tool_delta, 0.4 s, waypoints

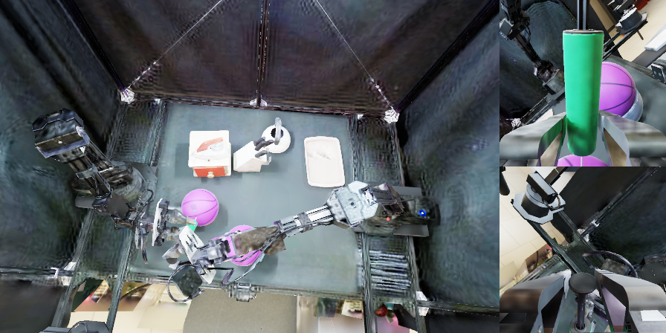R -192 750 51, -87 48 -14, -43 -58 70, 25. L -169 870 154, 98 10 -19, -21 65 -74, 24. Camera 1042, 2 92 39, 100 -2 0

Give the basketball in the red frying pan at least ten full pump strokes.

R461496502500503499475 L503500500500501500476
